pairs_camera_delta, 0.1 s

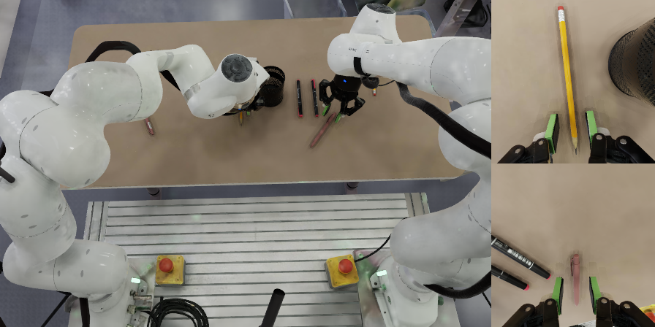R 256 -145 1247, -19 65 74, 82 52 -24, 31. L -15 -160 1275, 2 15 99, 100 -3 -1, 32. Camera 1119, -2 -41 -91

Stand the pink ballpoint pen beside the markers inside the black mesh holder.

R: position x=+1 y=+5 z=+16 rotation rx=+0.2 ry=+0.1 rz=-0.2 grip=+1 | L: position x=-5 y=-5 z=-20 rotation rx=-0.5 ry=-0.2 rz=-0.4 grip=-1
